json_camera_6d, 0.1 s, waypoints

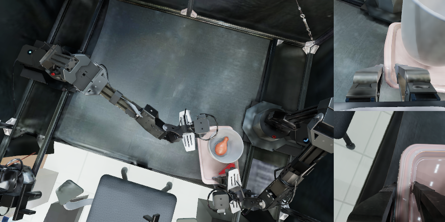R 186 275 848, -53 1 85, -10 -99 -4, 14. L 148 77 882, 75 4 65, 14 96 -23, 18. Camera 960, 0 -19 -98
{"right": {"position": [0.186, 0.275, 0.848], "rotation": [-0.844, 0.108, -0.525, -0.099, -0.994, -0.044], "gripper": 0.014}, "left": {"position": [0.148, 0.077, 0.882], "rotation": [0.640, -0.267, -0.720, 0.144, 0.963, -0.229], "gripper": 0.018}}

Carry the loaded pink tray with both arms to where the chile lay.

{"right": {"position": [0.196, 0.286, 0.902], "rotation": [-0.845, 0.134, -0.517, -0.119, -0.991, -0.062], "gripper": 0.000}, "left": {"position": [0.158, 0.084, 0.921], "rotation": [0.626, -0.261, -0.735, 0.140, 0.965, -0.223], "gripper": 0.000}}
